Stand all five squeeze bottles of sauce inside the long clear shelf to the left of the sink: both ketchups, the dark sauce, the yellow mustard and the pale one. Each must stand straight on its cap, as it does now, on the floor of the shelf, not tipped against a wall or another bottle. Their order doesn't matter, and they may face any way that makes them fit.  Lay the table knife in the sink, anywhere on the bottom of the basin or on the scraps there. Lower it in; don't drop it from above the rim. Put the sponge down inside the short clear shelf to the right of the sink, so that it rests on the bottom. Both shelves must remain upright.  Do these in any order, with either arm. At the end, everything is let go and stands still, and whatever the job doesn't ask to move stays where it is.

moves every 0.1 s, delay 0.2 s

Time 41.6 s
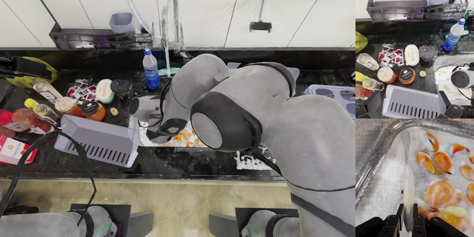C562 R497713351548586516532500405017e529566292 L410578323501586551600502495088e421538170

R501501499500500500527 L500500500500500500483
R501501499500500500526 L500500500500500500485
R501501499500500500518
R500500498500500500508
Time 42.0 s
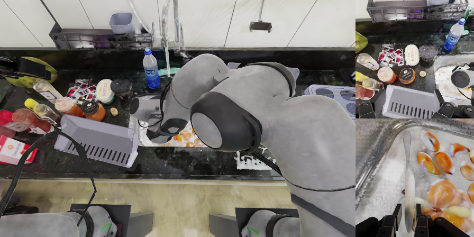C562 R497713351548586516532500405031e529566292 L410578323501586551600502495074e421538170

hold
hold
hold
hold
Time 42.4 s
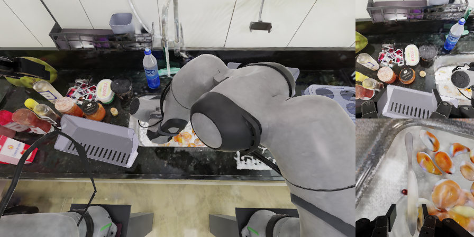C562 R498714351548586516532500405044e529566292 L410578323501586551600502495072e421537170

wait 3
R501484496500497501500 L494506502498504501500
R501470493499494502500 L488513504497509502500
R502466493499493502500 L486514504496510502500
R507455491499491502500 L482519506495512503500
R512448490499489502500e516446481 L481520508495514504500
R516445487499488502500e520441477 L480521510494516505500
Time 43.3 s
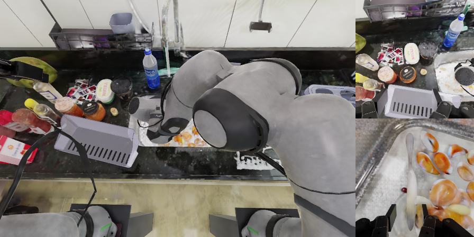C562 R497711349546587516534499406044e530563291 L407580323502587549599503490072e420537171

R520442485498484502500 L477524512493518506500
R524442484497481503500 L474526514493520506500
R524452487497483502500 L478522514494517505500
R527453486497482502500 L477522514494517505500
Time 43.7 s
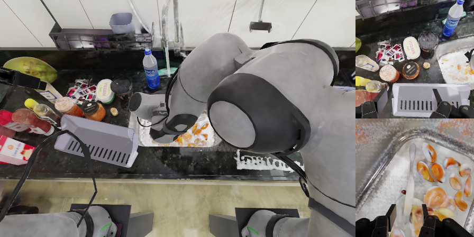C562 R498697347540589520546499411044e535549287 L401588324506590543597506475072e416532176

R527453484496481503500 L476522514493518506500
R524458485497482503500 L477520512494517505500
R526455485497482503500 L476521513494517505500
R527453484497480502500 L474523513493518506500
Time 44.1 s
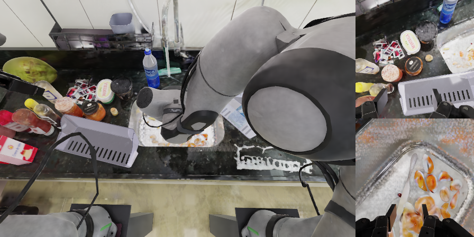C562 R503686344534592522561497421044e542536281 L394594326509593537591507459072e411526183

R525456485497482502500 L476521512494517506500
R527453484497481502500 L475523513493518506500
R527452483497481503500 L474524513493518506500
R525456483497483503500 L475522512494517506500
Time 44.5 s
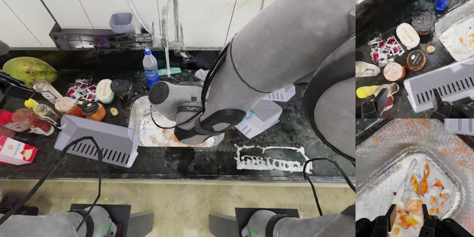C562 R509676340526594524574496433044e551526274 L388601328510595530583508445072e407521191

R527454483497483503500 L474523512493518506500
R527453482497482503500 L473524512493519506500
R525456483497483502500 L475522511494517506500
R526454483497482502500 L473523511493517506500
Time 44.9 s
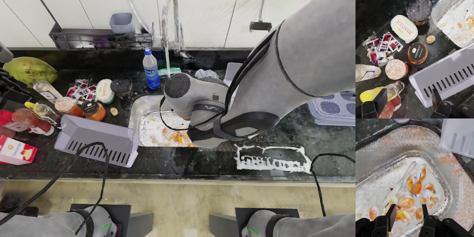C562 R514667337519595524584496445044e558519265 L382607330511597523574508433072e404517200

R527453483497481503500 L472524511493518506500
R524457484498483503500 L474522511494517506500
R525456484499483503500 L472525511493519507500
R525456484499482502500 L471526511492521508500
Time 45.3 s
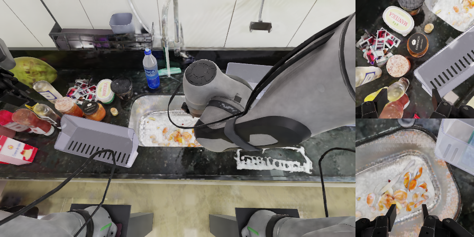C562 R521656333512597521592497461044e564512251 L376613332510598516562506422072e401514210

R520466487499487502500 L477520509493517506500
R513477490500492500500 L477521509493518507500
R506487491500496500500 L479521509493518507500
R502493492 L482518508494516505500
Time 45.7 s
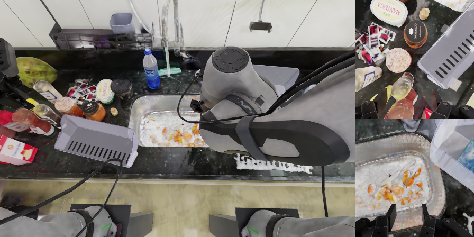C562 R527645330505598521597500478044e568509236 L369621333507599508546503411072e401511222

R501495494 L484518507496512504500
R501495496 L487517506497509503500
R501494497 L491516506499507502500
R501495498 L493514505499505501500
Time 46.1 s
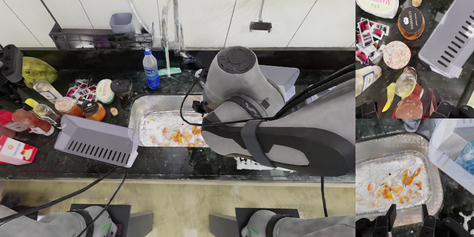C562 R528643329504598521598500480044e569509232 L364626335503600502534501406072e403510231

R501497499 L495512505500504501500
L496511504500504500500
L497511504500504500500
L497512504500504500500
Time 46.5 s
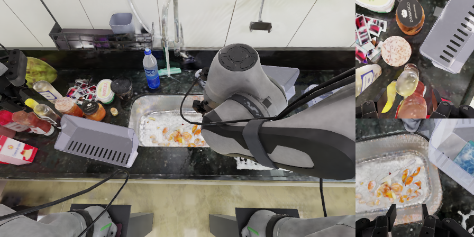C562 R528642328504598521598500480044e569508230 L362629335500600500530500405072e404510235

L498510504500504500500
L500508503
L501505503
L501503502
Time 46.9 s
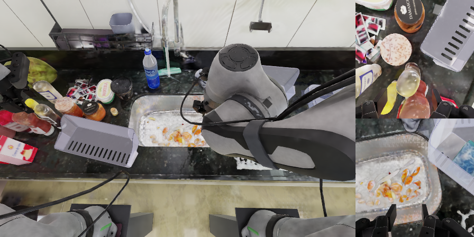C562 R529642328504598521598500480044e570508230 L361632336499600500528500404072e405510238

L501502502
L501502502
L501502502
L501501502
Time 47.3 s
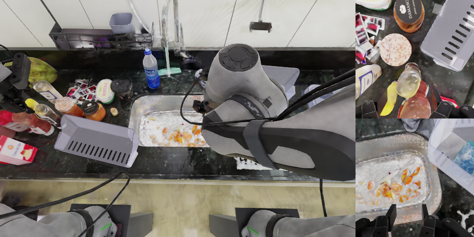C562 R529642328504598521598500480044e570508230 L361632336499600500527500404072e405510239

L500501501
hold
hold
hold
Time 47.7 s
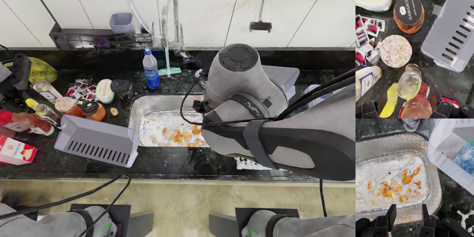C562 R529642328504598521598500480044e570508230 L361633336500600500526500403072e405510240

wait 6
L498511500
L497519500
L495525501
L497522500
L499521499
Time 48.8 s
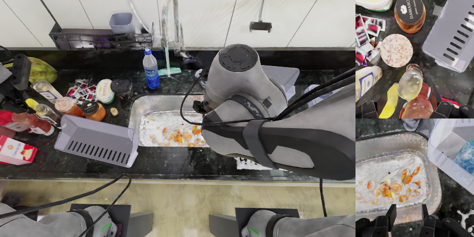C562 R529642328504598520598500480044e570508230 L360635337501600501526501403072e406510242

L501519498
L501518498
L502517497
L502516497
